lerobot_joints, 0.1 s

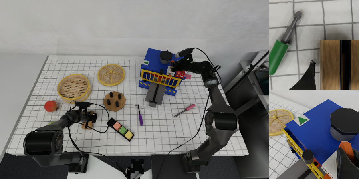R joints -4 100 -90 44 44 -56, 496 -228 282, 70 42 -57, 51 -86 -1, 9. L joints 1 83 -26 -7 18 10, 252 296 27, 33 -2 -95, -5 -100 0, 76. Camera -104 22 910, 55 -2 -84, 0 -100 2
{"right_j1.pos": -3.9, "right_j2.pos": 99.8, "right_j3.pos": -89.8, "right_j4.pos": 43.8, "right_j5.pos": 43.9, "right_j6.pos": -55.9, "right_grip.pos": 9, "left_j1.pos": 1.2, "left_j2.pos": 82.5, "left_j3.pos": -26.3, "left_j4.pos": -7.2, "left_j5.pos": 17.7, "left_j6.pos": 9.9, "left_grip.pos": 76}

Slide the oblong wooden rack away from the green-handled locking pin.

{"right_j1.pos": -3.9, "right_j2.pos": 99.8, "right_j3.pos": -89.8, "right_j4.pos": 43.8, "right_j5.pos": 43.9, "right_j6.pos": -55.9, "right_grip.pos": 0, "left_j1.pos": 0.5, "left_j2.pos": 73.3, "left_j3.pos": -28.7, "left_j4.pos": -4.7, "left_j5.pos": 27.6, "left_j6.pos": 7.0, "left_grip.pos": 77}
